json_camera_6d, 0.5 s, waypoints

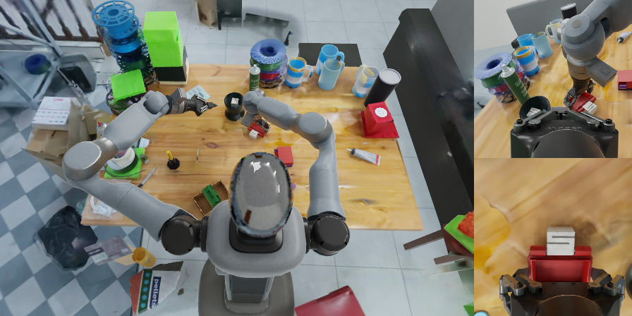R 117 -159 1473, 15 28 95, -83 -48 28, 94. L -95 -235 1238, 72 -11 69, 33 93 -19, 0. Camera 1229, -1 -48 -88
{"right": {"position": [0.117, -0.159, 1.473], "rotation": [-0.533, 0.832, -0.157, -0.832, -0.481, 0.276], "gripper": 0.094}, "left": {"position": [-0.095, -0.235, 1.238], "rotation": [0.613, -0.361, -0.702, 0.325, 0.926, -0.192], "gripper": 0.000}}

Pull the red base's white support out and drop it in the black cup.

{"right": {"position": [0.092, -0.152, 1.392], "rotation": [-0.762, 0.578, -0.294, -0.642, -0.734, 0.220], "gripper": 0.053}, "left": {"position": [-0.021, -0.140, 1.267], "rotation": [0.554, -0.400, -0.731, 0.382, 0.901, -0.203], "gripper": 0.060}}
